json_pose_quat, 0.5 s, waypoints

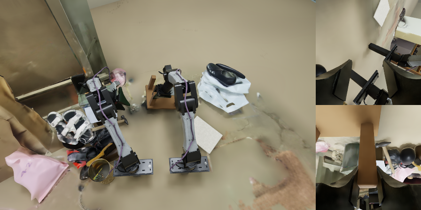R 452 16 201, 1 38 -93, -100 -5 -3, 30. L 349 198 257, 5 -79 -61, -4 -61 79, 62. Camera -185 35 1157, 51 -3 -86, -5 -100 1
{"right": {"position": [0.452, 0.016, 0.201], "rotation": [0.145, -0.714, 0.673, 0.128], "gripper": 0.030}, "left": {"position": [0.349, 0.198, 0.257], "rotation": [0.443, 0.896, -0.009, 0.032], "gripper": 0.062}}

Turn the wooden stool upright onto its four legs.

{"right": {"position": [0.390, 0.022, 0.257], "rotation": [0.211, -0.680, 0.677, 0.188], "gripper": 0.000}, "left": {"rotation": [0.442, 0.896, -0.009, 0.033], "gripper": 0.061}}
